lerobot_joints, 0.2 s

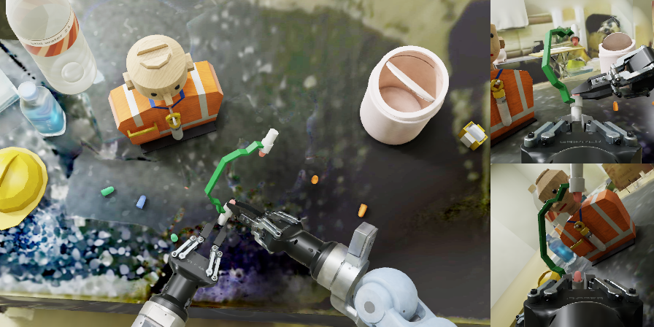R joints -73 62 7 101 62 -11 -14, 443 -20 115, 70 68 -19, 37 -58 -72, 18. L joints 67 -54 11 -100 -14 -9 -4, 428 6 88, 76 -62 -20, -65 -75 -14, 15. Camera 160 19 1231, 30 -6 -95, -19 -98 0
{"right_j1.pos": -72.9, "right_j2.pos": 62.0, "right_j3.pos": 6.8, "right_j4.pos": 101.3, "right_j5.pos": 61.7, "right_j6.pos": -10.8, "right_j7.pos": -13.7, "right_grip.pos": 17, "left_j1.pos": 66.9, "left_j2.pos": -54.3, "left_j3.pos": 11.1, "left_j4.pos": -99.9, "left_j5.pos": -13.8, "left_j6.pos": -8.5, "left_j7.pos": -3.7, "left_grip.pos": 14}

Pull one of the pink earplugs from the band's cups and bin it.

{"right_j1.pos": -72.7, "right_j2.pos": 62.2, "right_j3.pos": 6.5, "right_j4.pos": 101.1, "right_j5.pos": 61.5, "right_j6.pos": -10.9, "right_j7.pos": -13.6, "right_grip.pos": 17, "left_j1.pos": 66.9, "left_j2.pos": -54.3, "left_j3.pos": 11.1, "left_j4.pos": -99.9, "left_j5.pos": -13.8, "left_j6.pos": -8.5, "left_j7.pos": -3.7, "left_grip.pos": 0}
